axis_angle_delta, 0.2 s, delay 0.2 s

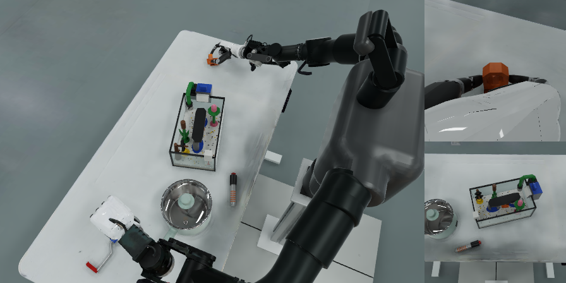R 565 -388 37, 77 47 -44, 52 -85 0, 31, tips -30 98 192, -31 163 205, -32 117 142, -51 122 141, -69 129 139. L 474 389 202, 26 -34 -90, 92 -19 34, 26, tips 12 100 199, 12 157 209, 20 115 147, 38 118 146, 56 125 146. Camera 148 525 1002, 21 -46 -86, -91 -41 0

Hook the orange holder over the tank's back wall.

right position: 2.2 3.4 3.4; rotation: -0.61 -0.26 0.75 10.9; gripper: 0.1; index: 0.0 0.0 0.0
left position: 0.0 0.0 0.0; rotation: -0.33 -0.51 0.79 0.1; gripper: 3.2; thumb: 0.0 0.0 0.0; index: 0.0 -0.1 0.0; little: 0.0 0.0 0.0
